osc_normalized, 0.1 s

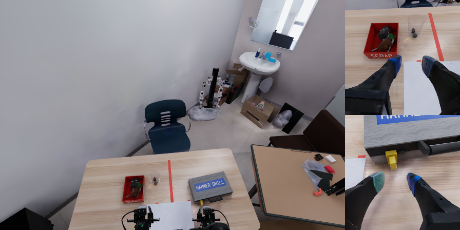R 228 -191 47, 85 -6 -53, -6 -100 2, 35. L 219 165 201, 88 -3 -46, -4 -100 -1, 33. Camera -103 26 1256, 70 -5 -71, -8 -100 -1

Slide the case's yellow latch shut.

[0.004, -0.001, -0.003, 0.004, -0.001, 0.007, 0.23, 0.005, 0.000, 0.001, 0.003, -0.002, -0.003, 0.26]
